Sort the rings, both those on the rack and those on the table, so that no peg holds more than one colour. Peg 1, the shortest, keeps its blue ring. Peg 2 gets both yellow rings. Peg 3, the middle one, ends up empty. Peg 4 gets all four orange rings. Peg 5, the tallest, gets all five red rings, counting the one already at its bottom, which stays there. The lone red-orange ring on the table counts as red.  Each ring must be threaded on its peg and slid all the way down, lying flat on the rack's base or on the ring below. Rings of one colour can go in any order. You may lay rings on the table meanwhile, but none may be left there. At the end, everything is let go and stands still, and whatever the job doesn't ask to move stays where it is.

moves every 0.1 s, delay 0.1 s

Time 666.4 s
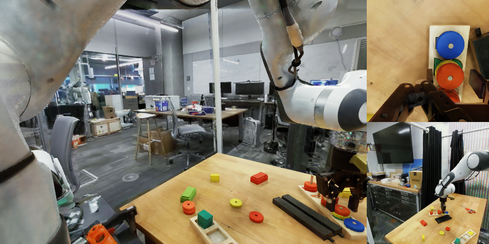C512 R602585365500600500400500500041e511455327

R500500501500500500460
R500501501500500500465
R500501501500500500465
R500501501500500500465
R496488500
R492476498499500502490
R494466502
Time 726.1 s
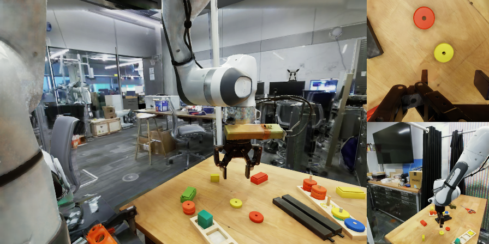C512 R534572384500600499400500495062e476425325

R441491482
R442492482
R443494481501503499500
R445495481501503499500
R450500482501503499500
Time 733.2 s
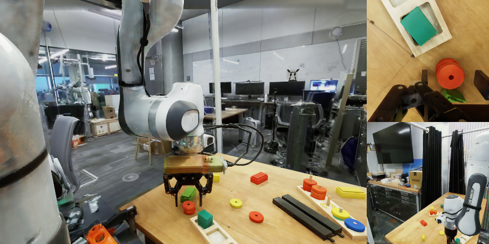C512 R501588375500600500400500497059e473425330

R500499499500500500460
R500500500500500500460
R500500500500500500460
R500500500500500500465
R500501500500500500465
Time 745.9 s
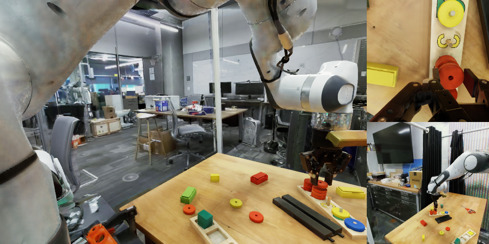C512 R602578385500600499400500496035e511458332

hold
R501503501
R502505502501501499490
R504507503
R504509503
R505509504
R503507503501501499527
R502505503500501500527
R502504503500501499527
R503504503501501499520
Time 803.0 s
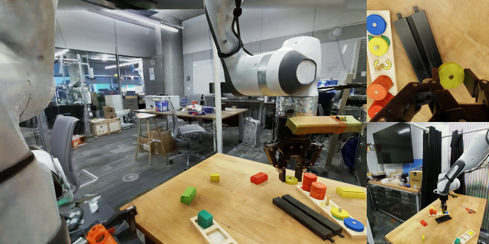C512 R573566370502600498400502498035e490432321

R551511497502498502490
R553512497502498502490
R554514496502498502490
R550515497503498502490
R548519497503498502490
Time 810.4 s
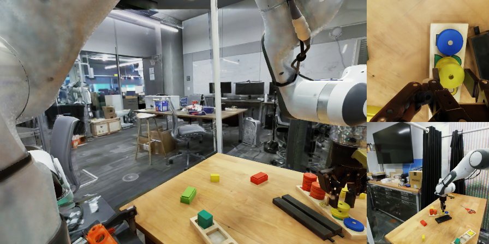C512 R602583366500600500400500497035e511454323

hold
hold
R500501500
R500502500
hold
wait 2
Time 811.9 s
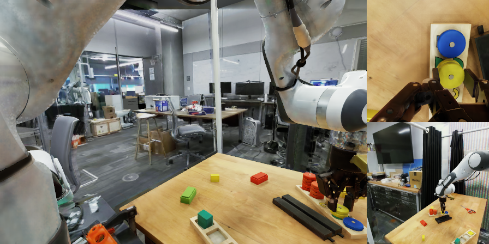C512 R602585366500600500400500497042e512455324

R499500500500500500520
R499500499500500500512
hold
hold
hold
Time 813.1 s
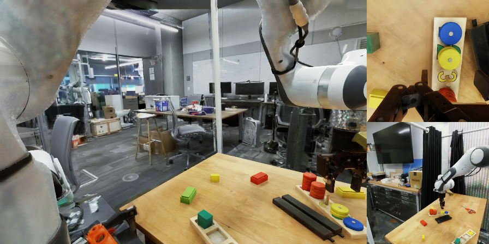C512 R604569371501600500400501496062e508450324

R492453536
R492465528
R493474520500501503500
R494483510500501503500
R495490504500501503500
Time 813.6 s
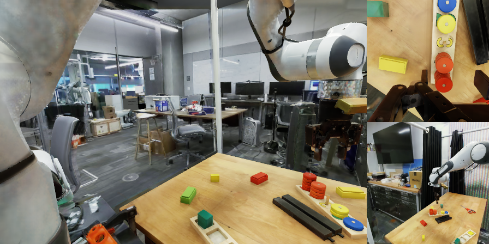C512 R603556383502600500400502495062e505447327

R495493500500502503500
R494495499500502503500
R494495500500502503500
R494496500
R496496500
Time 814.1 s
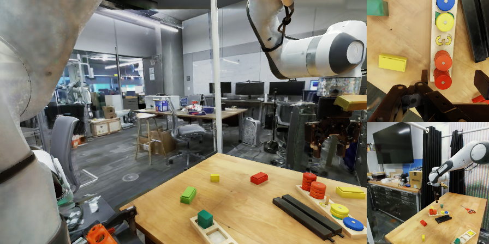C512 R602555383501600500400501496062e505447327

R497496500
R498497500
R498498500
hold
hold
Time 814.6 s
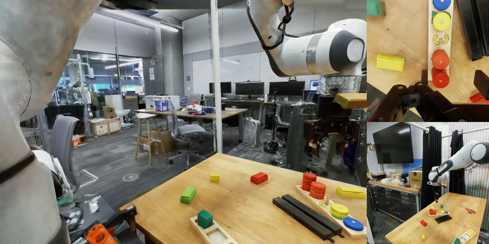C512 R602555383500600500400500497062e505447327

hold
hold
hold
hold
hold
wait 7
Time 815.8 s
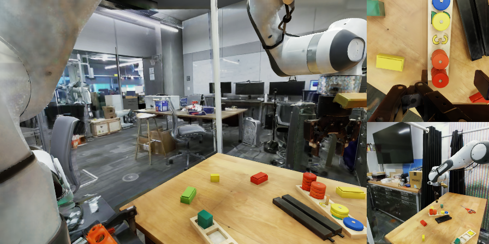C512 R601554383499600500400499497062e505446327

hold
hold
hold
hold
hold
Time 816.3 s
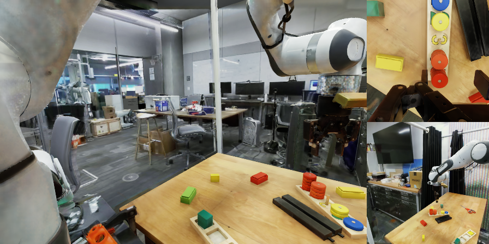C512 R601554383499600500400499497062e505446327

hold
hold
hold
hold
hold
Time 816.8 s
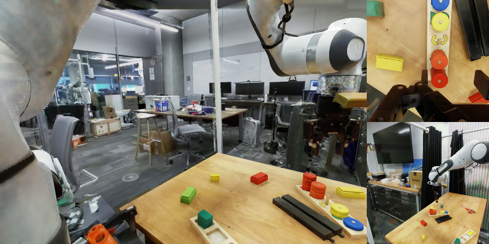C512 R601554383499600500400499497062e505446327

hold
hold
hold
hold
hold
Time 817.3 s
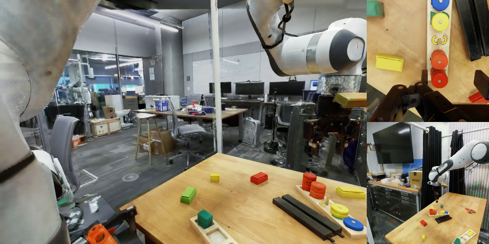C512 R601554383499600500400499497062e505446327

done
